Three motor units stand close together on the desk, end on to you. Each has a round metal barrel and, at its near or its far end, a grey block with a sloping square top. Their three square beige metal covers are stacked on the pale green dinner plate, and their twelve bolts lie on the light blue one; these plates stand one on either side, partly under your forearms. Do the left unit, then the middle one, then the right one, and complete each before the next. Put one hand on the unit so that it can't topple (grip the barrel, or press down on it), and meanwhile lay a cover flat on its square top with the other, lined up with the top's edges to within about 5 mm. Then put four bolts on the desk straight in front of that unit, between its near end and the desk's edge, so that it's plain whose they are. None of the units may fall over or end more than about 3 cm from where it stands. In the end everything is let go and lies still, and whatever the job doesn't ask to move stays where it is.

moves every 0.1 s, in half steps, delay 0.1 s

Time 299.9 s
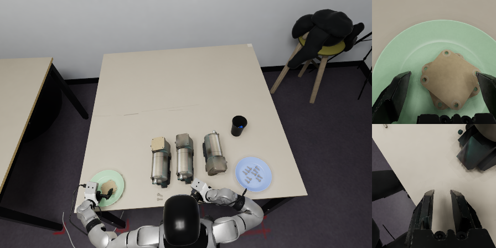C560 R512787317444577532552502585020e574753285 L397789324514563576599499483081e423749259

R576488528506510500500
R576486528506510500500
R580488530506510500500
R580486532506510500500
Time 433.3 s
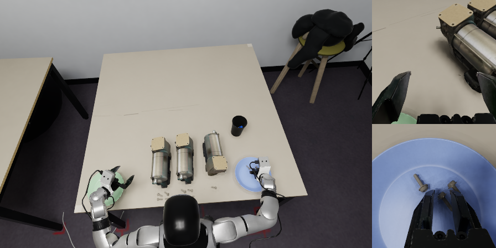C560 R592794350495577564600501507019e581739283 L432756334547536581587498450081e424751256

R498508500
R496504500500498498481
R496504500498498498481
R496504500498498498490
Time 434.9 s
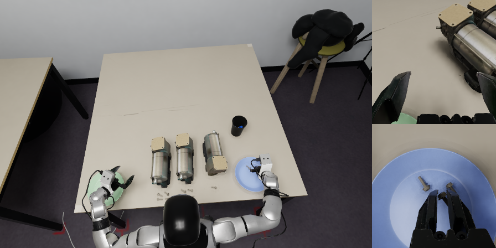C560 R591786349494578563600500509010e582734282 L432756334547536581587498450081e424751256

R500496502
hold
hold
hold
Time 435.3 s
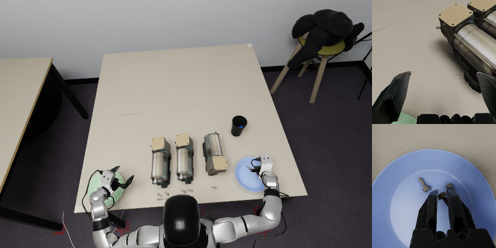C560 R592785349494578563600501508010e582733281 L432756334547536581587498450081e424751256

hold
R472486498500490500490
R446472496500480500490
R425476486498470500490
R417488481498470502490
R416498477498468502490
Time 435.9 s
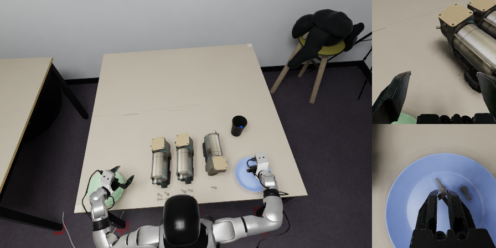C560 R582781347486578561598500522010e582729279 L432756334547536581587498450081e424751256

R414498475500468502490
R418502471502468502490
R418506468502468502490
R420508466502468502490
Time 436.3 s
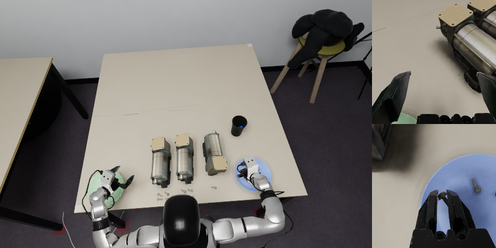C560 R569782343476578557592501538010e582725277 L432756334547536581587498450081e424751256

R423510464502466502490
R425514458502466502490
R429518456504464500490
R434522451502464500490
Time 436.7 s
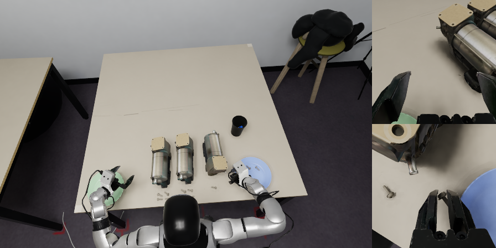C560 R556783336463577552583502555010e582723276 L432756334547536581587498450081e424751256

R434524451504462500490
R434530447502462500490
R438530447502462500490
R461524461500474500490
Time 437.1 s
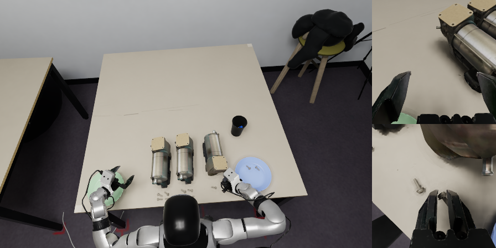C560 R543787327451575544567501574010e583725276 L432756334547536581587498450081e424751256

R469522465500476500490
R469522465500476500490
R467522463500476500490
R472520468500480500490
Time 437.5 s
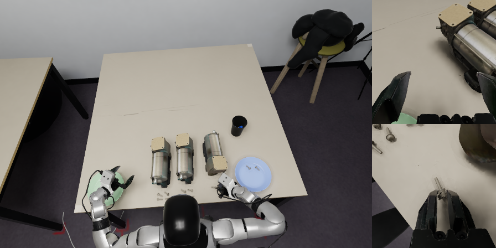C560 R538790323446575538557500582010e583729275 L432756334547536581587498450081e424751256

R482516477498486500490e502522494
R485514481498488502490e500524494
R487514483498488500490
R487514485500486500490
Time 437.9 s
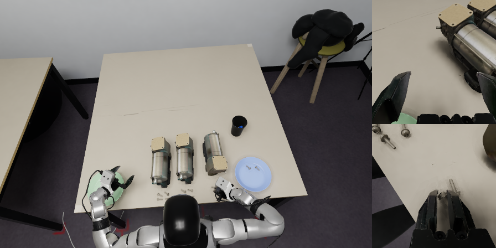C560 R535791320443574535552500585010e583732275 L432756334547536581587498450081e424751256

R489518485500488498490
R489520481498488500490
R489518481498488500490
R491514483498490500490
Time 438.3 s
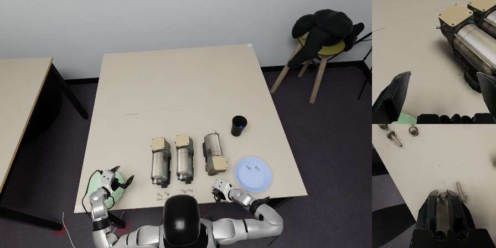C560 R534793319441574532547499589010e583734275 L432756334547536581587498450081e424751256

R493510487498494500514
R495506490498496500509
R497506492498498500506
R497506492
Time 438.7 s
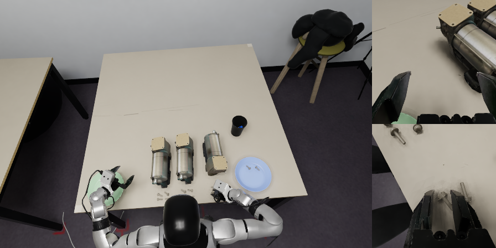C560 R533794318440574530544499590020e583735275 L432756334547536581587498450081e424751256

R497506492
R497504492
R496502494
R498502496
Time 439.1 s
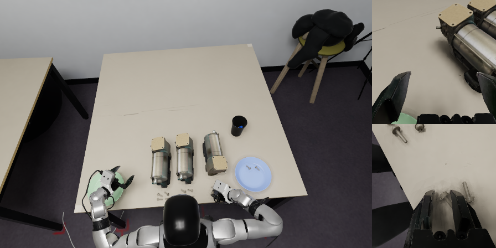C560 R533794318440574529544500590020e583735275 L432756334547536581587498450081e424751256

hold
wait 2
R513482513498506498500
R526466524496510496500
R539458537496516496500
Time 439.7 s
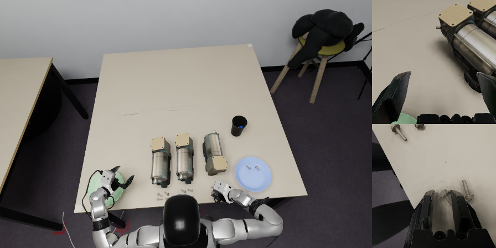C560 R534794318442576530545499589020e583734275 L432756334547536581587498450081e424751256

R545462544496518498500
R554470550496522498506
R560472551496522496506
R564476551496522496500
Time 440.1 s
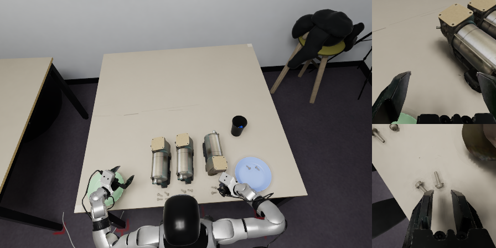C560 R544788326448579533554501584024e583728276 L432756334547536581587498450081e424751256

R566476549498522496500
R566480549498522498500
R566480547498524498500
R570482548500526498500
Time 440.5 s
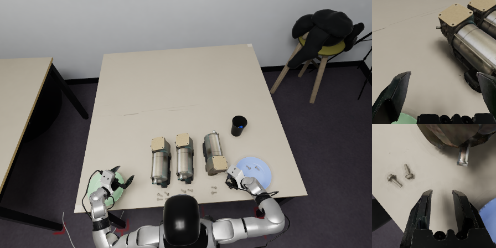C560 R553785332453580537563501578025e583728277 L432756334547536581587498450081e424751256

R575486544498526498500
R575488542500528500500
R579492540502530498500
R579494536504532500500
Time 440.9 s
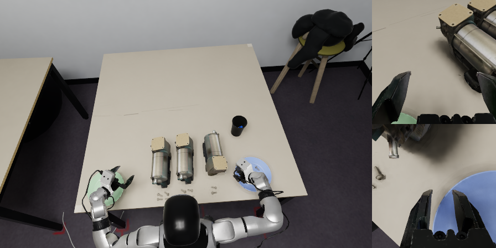C560 R566784340460581543575502566025e582730279 L432756334547536581587498450081e424751256

R579494536506532500500
R556494524504524500500
R551496518504522500500
R547498516506522500500
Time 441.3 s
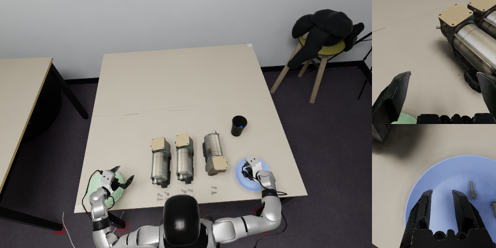C560 R575784344466580550583502555025e582733281 L432756334547536581587498450081e424751256

R549498520506524500500
R537494519508518501500
R531498512506518500500
R528502506506516498500
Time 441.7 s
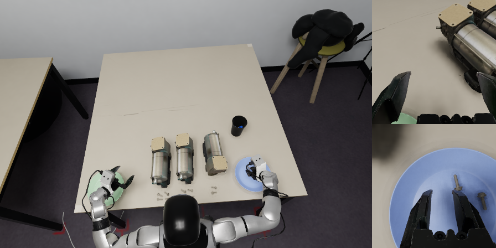C560 R581786346471579554589502546025e582735281 L432756334547536581587498450081e424751256

R523500508506514500500
R519496510508512503500
R519498510508512501500
R519498508508512501500
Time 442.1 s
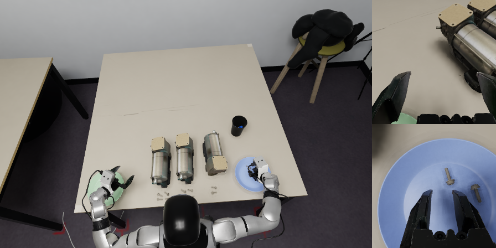C560 R585789346475579557592501539025e582736281 L432756334547536581587498450081e424751256

R517498507506512502500
R513492509506510502500
R509490509504506500500
R505488508
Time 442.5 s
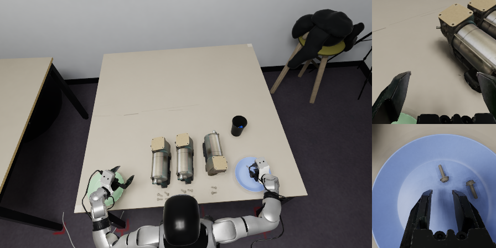C560 R586790346477578558594501535025e582737281 L432756334547536581587498450081e424751256

R506490506
R506490506
R506490506
R504490506
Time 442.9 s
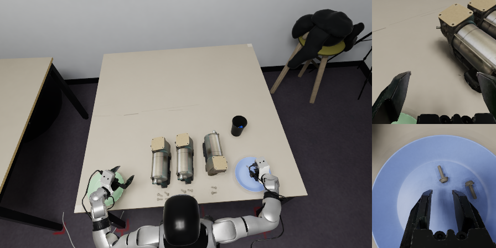C560 R587789346478578559594501535025e582737281 L432756334547536581587498450081e424751256

R504492504
R502494502
R502496500
hold
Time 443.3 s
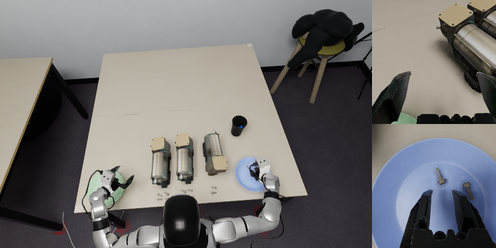C560 R587788347478577560594500534025e581737281 L432756334547536581587498450081e424751256

hold
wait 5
R492510519
R485520537
R492536527
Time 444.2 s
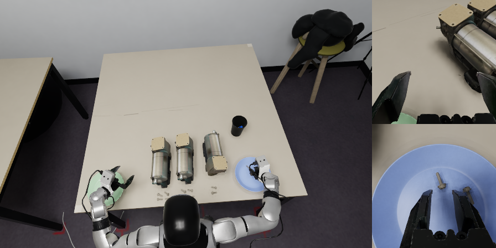C560 R585788349477575561594501534025e581738282 L432756334547536581587498450081e424751256

R502546506494500496500
R504538498
R502526500
R500514498
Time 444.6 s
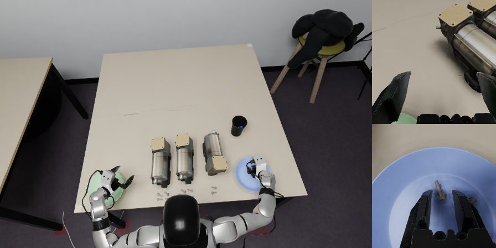C560 R585794352478576561595501533025e578743286 L432756334547536581587498450081e424751256

R498508498
R496506500498498500475
R496506500498498500475
R496506500498498500488
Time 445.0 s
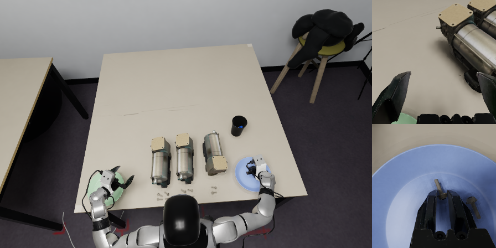C560 R585795352478576561595501532011e578743286 L432756334547536581587498450081e424751256

R496506498498496498490
R496504498498498498490
R496504498498498500490
R498492498
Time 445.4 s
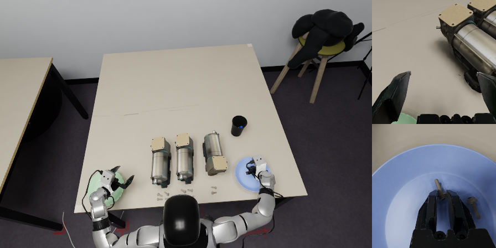C560 R585795352478576561594500533011e578743287 L432756334547536581587498450081e424751256

R500480498
R500450498
R498426502
R496442504
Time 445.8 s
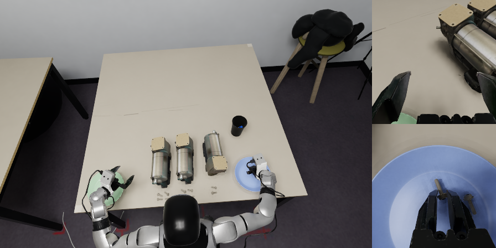C560 R586790351479578559594499534011e579741286 L432756334547536581587498450081e424751256

R492474503
R496490506
R500490506
R502490504
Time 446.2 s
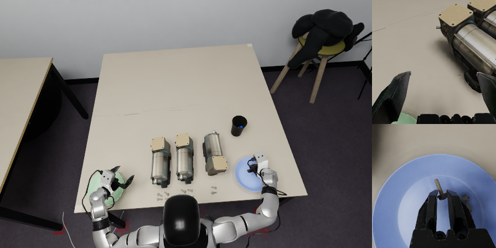C560 R585786351478578559594500535011e580737285 L432756334547536581587498450081e424751256

R500492504
R500492504
R502496502
hold
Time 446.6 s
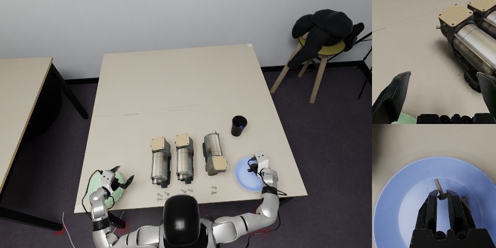C560 R585785352478577559594501534011e581736284 L432756334547536581587498450081e424751256

hold
R481476490
R461452481
R434458473498496502490
R418476473500492504490
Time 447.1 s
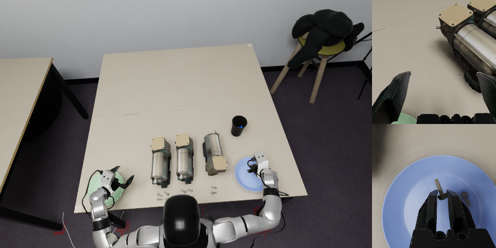C560 R582780348480578559594499533011e582732280 L432756334547536581587498450081e424751256

R416496469500492504490
R420504468502492504490
R420508470504490504490
R424512470506490504490
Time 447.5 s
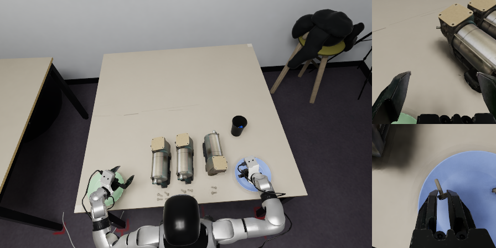C560 R569782341477580556593500537011e583727276 L432756334547536581587498450081e424751256

R428516468506488504490
R432520467506488504490
R435522465508484503490
R439526465508484503490
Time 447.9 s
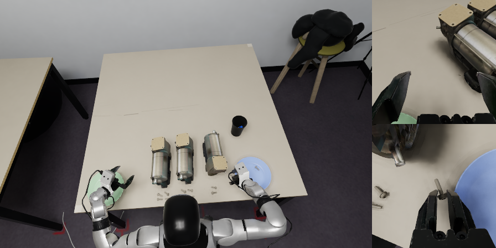C560 R559785335473578556590501543011e583726274 L432756334547536581587498450081e424751256

R460520475506488500490
R468522475504490500490
R474524474502490500490
R472524472502490502490
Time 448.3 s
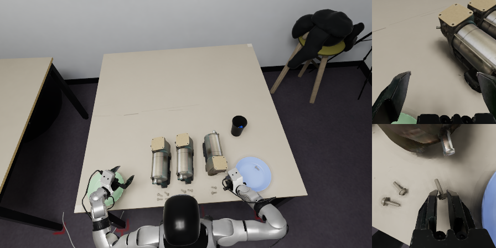C560 R551788331468576557587501549011e584728272 L432756334547536581587498450081e424751256

R478522476502492500490e501526484
R485516483502494500490e501522488
R489514487
R491514489
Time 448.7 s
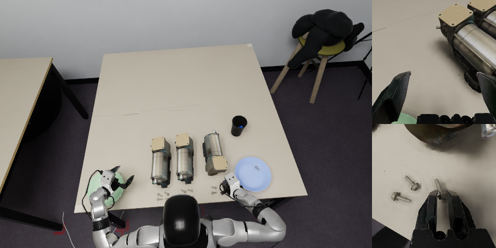C560 R548791328465575557585500552011e584732270 L432756334547536581587498450081e424751256

R489518487
R489518485
R489518485500496500490
R489518485
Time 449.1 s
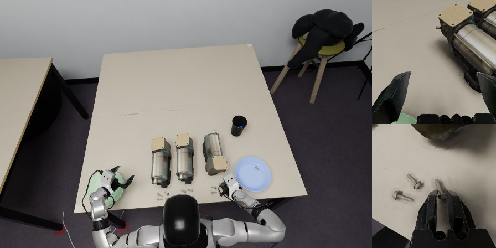C560 R547793327465575557585500552011e584734269 L432756334547536581587498450081e424751256

R491512487
R495508492500498500514
R494504494500498500509
R496506494500498500506
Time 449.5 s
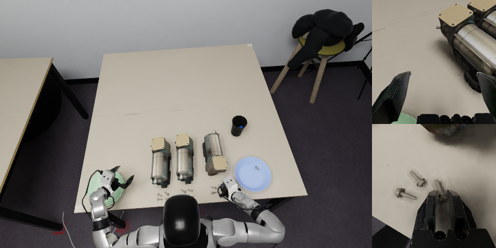C560 R546794326465575557585500553020e584735269 L432756334547536581587498450081e424751256

R496504494
R494504494
R494504494
R498502496
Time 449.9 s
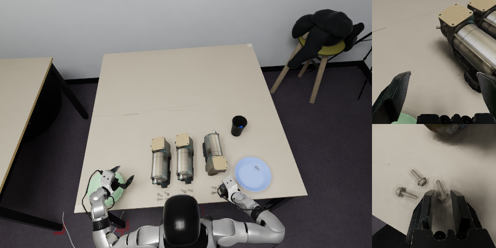C560 R546795325464574556584500554020e584736269 L432756334547536581587498450081e424751256

R500502498
hold
hold
hold
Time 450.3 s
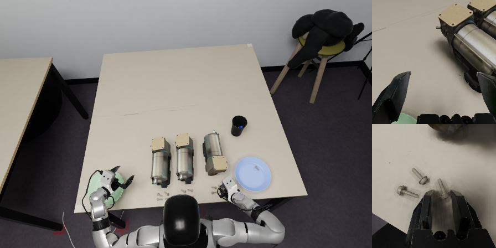C560 R546795325464575556584500554020e584734269 L432756334547536581587498450081e424751256

R509478513
R518458523500498502500
R536450533502500504500
R547454538504504506500
R557460541506506506500
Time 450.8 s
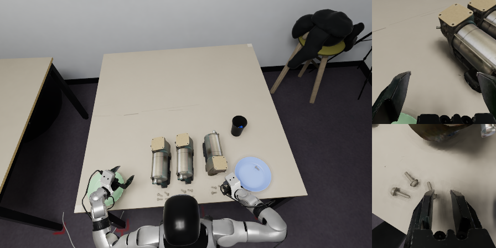C560 R551789328464575556584500555020e584729270 L432756334547536581587498450081e424751256

R563464541506506504500
R569472540506508504500
R571476538504510502500
R575482536504512502500
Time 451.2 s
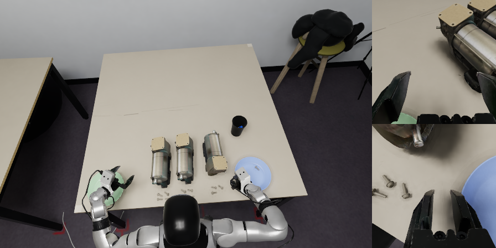C560 R562784334464573558585500552020e584726271 L432756334547536581587498450081e424751256

R576488532502516500500
R580496528498520500500
R582502525496522498500
R584506525494528498500
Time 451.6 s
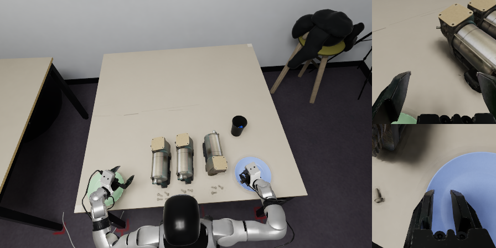C560 R574782340468571563590501544020e583729272 L432756334547536581587498450081e424751256

R585510521492532495500
R559508511492522497500
R554508508492522497500
R551508512494524498500
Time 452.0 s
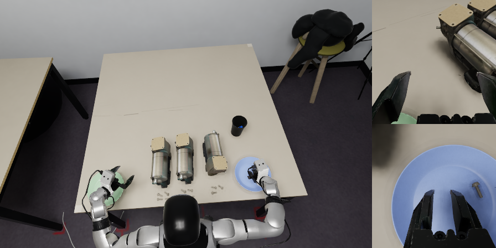C560 R583784343477573564595501533020e583732275 L432756334547536581587498450081e424751256

R551506516496526498500
R540506507494520496500
R534508505496518496500
R530508506496516498500
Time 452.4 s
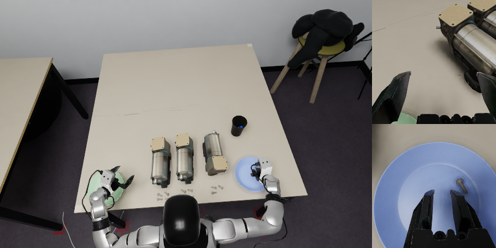C560 R589785346485575564598502522020e583735277 L432756334547536581587498450081e424751256

R527508508498514498500
R525506508498514498500
R524506506498514498500
R524504506498512498500
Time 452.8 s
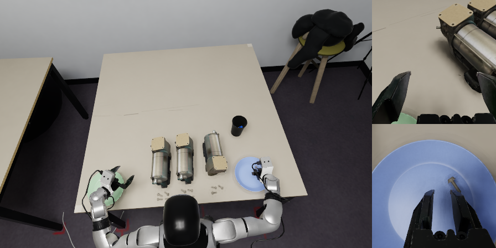C560 R592788347490576564599502514020e582737279 L432756334547536581587498450081e424751256

R524504506498512498500
R520504504498510498500
R514500501500508498500
R510496501
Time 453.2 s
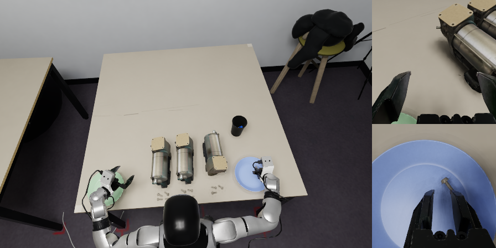C560 R594789348493577563600501510020e581738281 L432756334547536581587498450081e424751256

R508494503
R506490506
R506490504
R504494502
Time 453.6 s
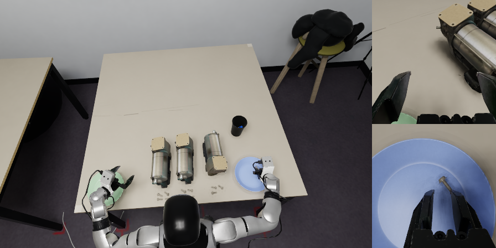C560 R594789348494577563600500508020e581738281 L432756334547536581587498450081e424751256

R504496500
R504496500
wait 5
R496510520498488500500
R493520538500476500500
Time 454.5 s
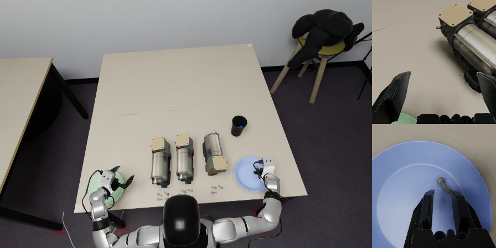C560 R595788349494576564600501508020e581739282 L432756334547536581587498450081e424751256

R502536528496480496500
R512550501491492493500
R511542491492498493500
R502530494496498496500
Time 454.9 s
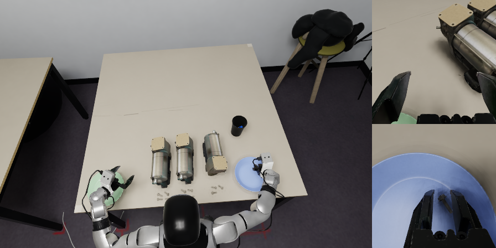C560 R594793354488576564599502516020e577743290 L432756334547536581587498450081e424751256

R498516498
R496512498
R494508500496496498480
R494508500498494498480
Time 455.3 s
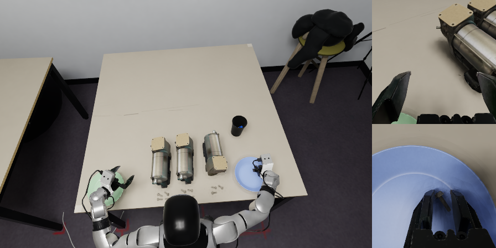C560 R595795354489576564599501515015e576744290 L432756334547536581587498450081e424751256

R494508500498496498490
R494506500498496498490
R494506498496496500490
R496494496
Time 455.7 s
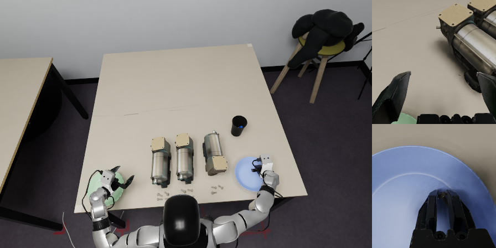C560 R595795354489576564599500517011e576744291 L432756334547536581587498450081e424751256

R498482496
R496452498
R498426504
R496442506
